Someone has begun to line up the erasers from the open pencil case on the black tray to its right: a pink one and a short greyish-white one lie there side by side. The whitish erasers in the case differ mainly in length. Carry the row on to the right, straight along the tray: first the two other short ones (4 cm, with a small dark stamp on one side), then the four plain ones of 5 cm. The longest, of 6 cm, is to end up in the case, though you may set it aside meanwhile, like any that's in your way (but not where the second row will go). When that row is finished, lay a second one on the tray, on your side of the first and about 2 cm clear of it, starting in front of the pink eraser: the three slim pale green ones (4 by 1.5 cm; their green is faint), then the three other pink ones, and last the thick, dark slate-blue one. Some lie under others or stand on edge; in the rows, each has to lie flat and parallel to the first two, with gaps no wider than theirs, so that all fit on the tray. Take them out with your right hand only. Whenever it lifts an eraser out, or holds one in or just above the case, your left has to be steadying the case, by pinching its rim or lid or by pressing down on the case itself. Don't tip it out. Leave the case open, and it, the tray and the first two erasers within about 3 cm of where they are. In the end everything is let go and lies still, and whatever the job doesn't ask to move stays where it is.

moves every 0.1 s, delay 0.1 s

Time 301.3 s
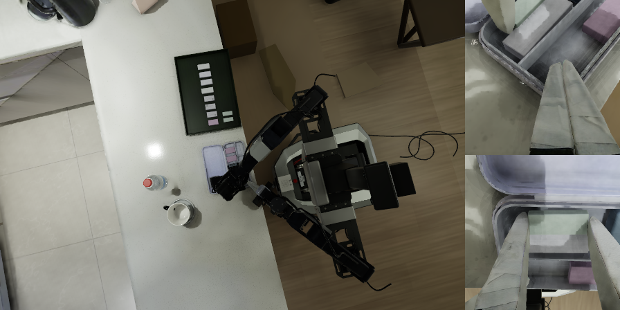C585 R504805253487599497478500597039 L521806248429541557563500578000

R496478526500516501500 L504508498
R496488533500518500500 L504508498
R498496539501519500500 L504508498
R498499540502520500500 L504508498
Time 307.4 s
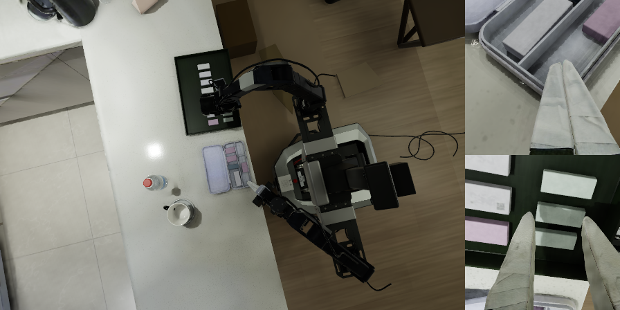C585 R497800324495599510593501535031 L521806248429541557563500578000

R505497479502480502500 L504508498
R504498479502481502500 L504508498
R503498479501480502500 L504508498
R502498479501480502500 L504508498
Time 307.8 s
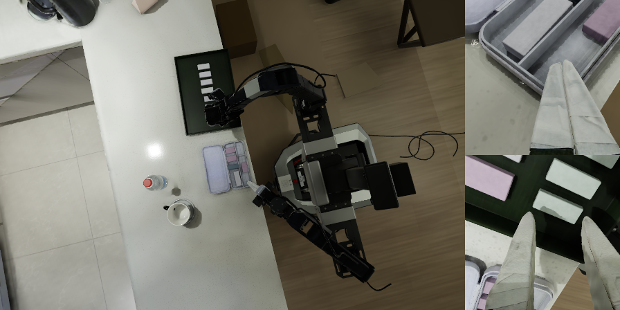C585 R499799316490599510580502560031 L521806248429541557563500578000

R502498479502481503500 L504508498
R502499478502481503500 L504508498
R502500478501480502500 L504508498
R502500479501480502500 L504508498
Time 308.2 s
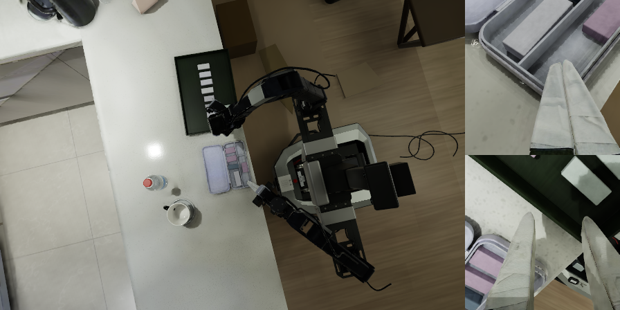C585 R499799308485598508561503579031 L521806248429541557563500578000

R502500479501481502500 L504508498
R502500478501481502500 L504508498
R502500477501481502500 L504508498
R502501477501481502500 L504508498
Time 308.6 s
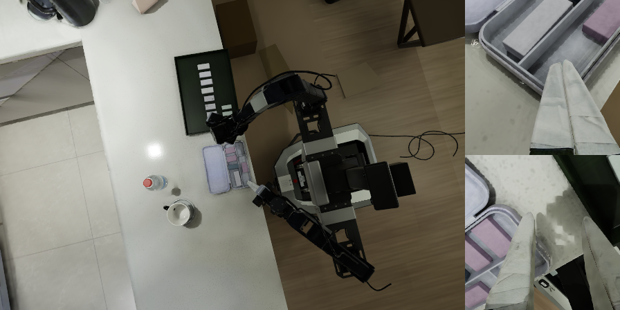C585 R500799300480598505538503593031 L521806248429541557563500578000

R503502478501480502500 L504508498
R503503478501480502500 L504508498
R503504479501481502500 L504508498
R502503486501488501500 L504508498
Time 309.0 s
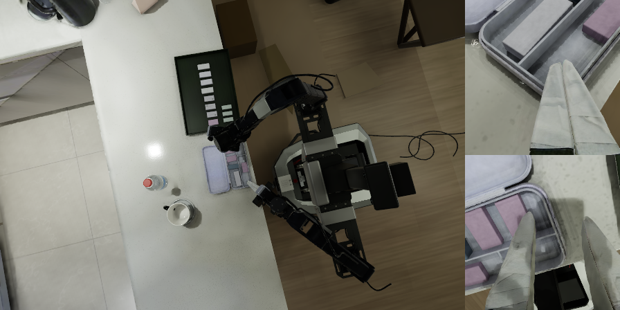C585 R500799292476597500511502599031 L521806248429541557563500578000

R503503488500490500500 L504508498
R502504488500489501500 L504508498
R502504486500489501500 L504508498
R503504489500491500500 L504508498
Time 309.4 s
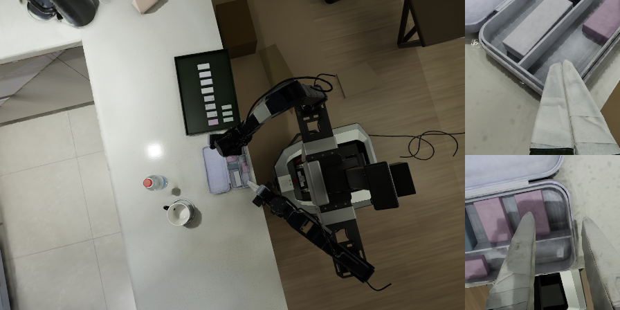C585 R500800287474597498496501600031 L521806248429541557563500578000

R503504491500493500500 L504508498
R502504492500493500500 L504508498
R502506492500492500500 L504508498
R502506492500492500500 L504508498
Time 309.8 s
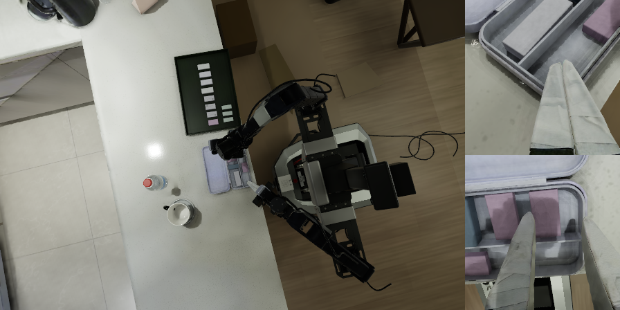C585 R501802285474596497487500599031 L521806248429541557563500578000

R503505492499493500500 L504508498
R503503494499496499500 L504508498
R502502497 L504508498
R501501498 L504508498
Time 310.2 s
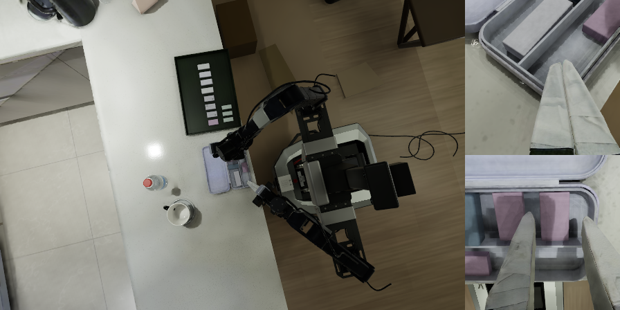C585 R501803283474596495481500598031 L521806248429541557563500578000

R501500497 L504508498
R501499497 L504508498
R501500498 L504508498
R501500498 L504508498
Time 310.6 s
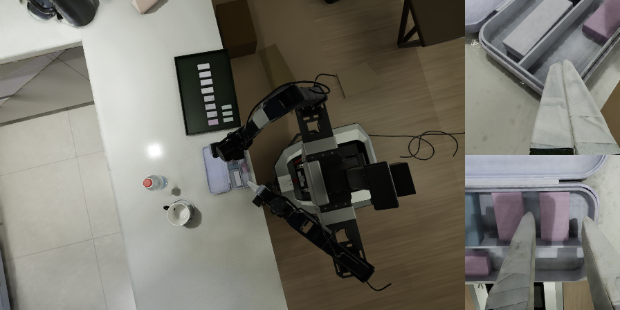C585 R501803283474596495481500598031 L521806248429541557563500578000

R501500497 L504508498
R501500497 L504508498
R501500498 L504508498
R501500497 L504508498
R501500497 L504508498
R501500498 L504508498
R501500498 L504508498
R501500497 L504508498
R501500497 L504508498
R501500498 L504508498
R501500498 L504508498
R501500498 L504508498
R501500497 L504508498
R501500497 L504508498
L504508498
L504508498
R501500498 L504508498
L504508498
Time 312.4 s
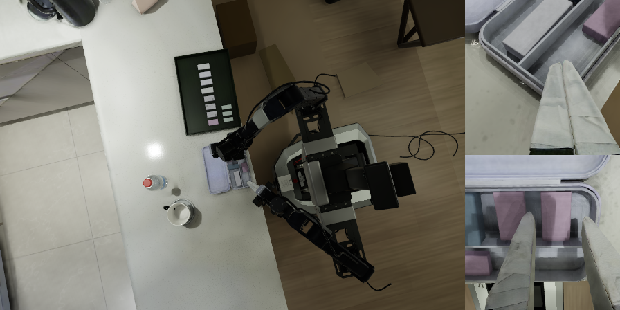C585 R501803283474596495480500598031 L521806248429541557563500578000

L504508498
L504508498
R501505500 L504508498
R500510501500499500500 L504508498
R501511502 L504508498
R502510502 L504508498
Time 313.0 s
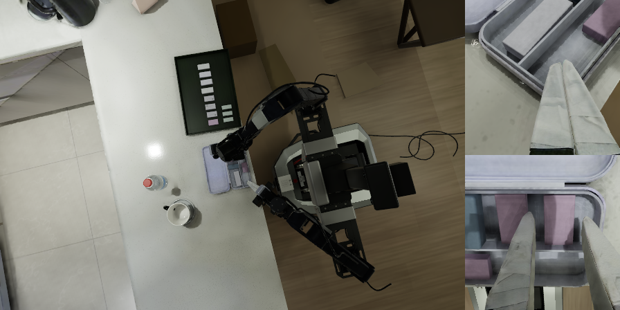C585 R501805282474596494479500598031 L521806248429541557563500578000

R501507501 L504508498
R500506501 L504508498
R500505501500500500484 L504508498
R501504501500500500484 L504508498
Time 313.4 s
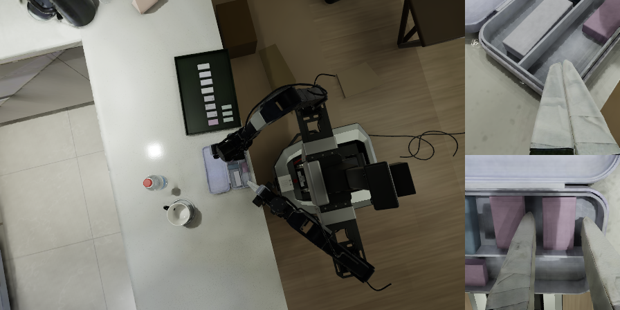C585 R501807282474596494479500598027 L521806248429541557563500578000

R501502501500500500491 L504508498
R501501501500500500494 L504508498
R501501501500500500494 L504508498
R501501501500500499494 L504508498
